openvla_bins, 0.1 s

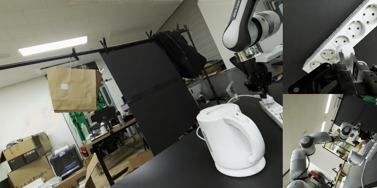R 532 4 600, 41 91 2, -89 40 -20, 14. Camera 326, -42 -91 0

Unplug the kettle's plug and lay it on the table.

128 128 128 128 128 128 0
